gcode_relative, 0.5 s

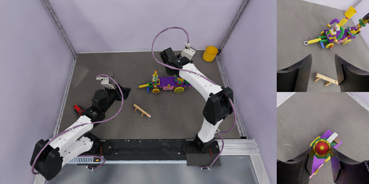R 409 -222 214, 62 -60 -51, -70 -72 0, 34. L 287 117 200, 85 -49 -17, -36 -79 50, 47. Camera -162 12 954, 49 4 -87, 0 -100 -4

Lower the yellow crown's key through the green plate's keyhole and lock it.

T1 G91 G1 X-0.4 Y-0.7 Z-5.0 A0.0 B0.0 C0.0 S0.0
T2 G91 G1 X0.0 Y0.0 Z0.0 A0.0 B0.0 C0.0 S48.1
